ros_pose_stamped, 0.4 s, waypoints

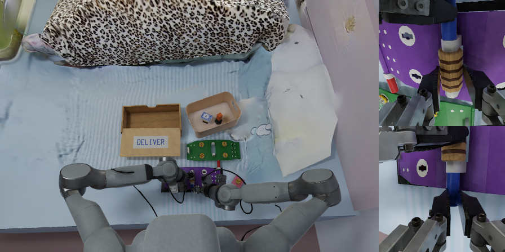R 297 -36 65, 22 49 -84, -4 -86 -51, 13. L 360 -32 64, 14 -37 -92, 3 93 -37, 26. Camera 55 -22 1418, 40 -1 -91, -3 -100 -1
right_pose: {position: {x: 0.2969, y: -0.0359, z: 0.0651}, orientation: {x: -0.959, y: 0.048, z: -0.102, w: 0.260}}
right_gripper: {position: 0.0134}
left_pose: {position: {x: 0.3601, y: -0.0322, z: 0.0639}, orientation: {x: 0.002, y: 0.979, z: -0.191, w: 0.071}}
left_gripper: {position: 0.0258}

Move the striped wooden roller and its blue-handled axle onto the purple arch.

right_pose: {position: {x: 0.2974, y: -0.0368, z: 0.0679}, orientation: {x: -0.959, y: 0.049, z: -0.103, w: 0.261}}
right_gripper: {position: 0.0340}
left_pose: {position: {x: 0.3566, y: -0.0329, z: 0.0638}, orientation: {x: 0.003, y: 0.979, z: -0.192, w: 0.068}}
left_gripper: {position: 0.0000}
